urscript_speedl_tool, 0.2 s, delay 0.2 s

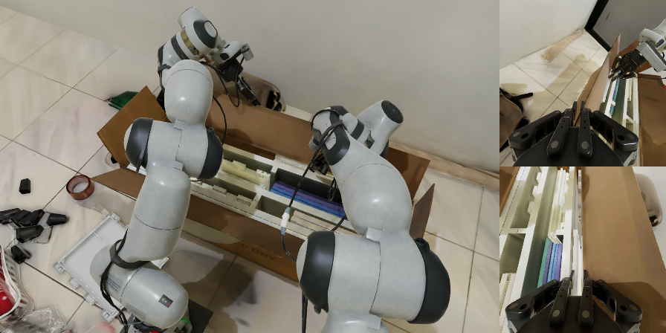R 209 930 655, -38 91 19, 42 -2 91, 22. L 21 857 865, 61 71 -35, 6 -48 -88, 12. Camera 1282, 0 82 57, 100 0 0

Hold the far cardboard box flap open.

speedl(in_tool([0.003, -0.002, -0.009, 0.00, 0.00, 0.00]), a=5) # right
rq_move(190) # right
speedl(in_tool([0.000, 0.000, 0.000, 0.00, 0.00, 0.00]), a=5) # left
rq_move(248) # left
